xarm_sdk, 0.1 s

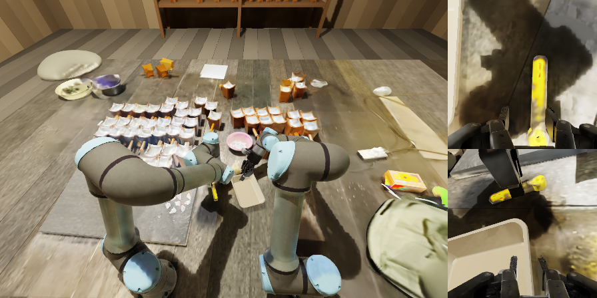R 504 -67 32, -46 50 -73, 88 20 -42, 28. L 456 80 44, -18 -5 -98, -27 96 0, 48. Camera -114 22 978, 66 1 -75, 1 -100 -1
right.set_servo_cartesian([503.6, -66.9, 32.2, -150.1, -32.3, 85.9])
right.set_gripper_position(268)
left.set_servo_cartesian([455.7, 80.0, 43.7, 179.8, -10.9, -164.3])
left.set_gripper_position(461)

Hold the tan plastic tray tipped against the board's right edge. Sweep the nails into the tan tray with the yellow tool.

right.set_servo_cartesian([503.6, -66.8, 32.0, -150.3, -32.3, 86.0])
right.set_gripper_position(266)
left.set_servo_cartesian([411.7, 81.7, 43.8, 179.8, -10.9, -165.3])
left.set_gripper_position(462)
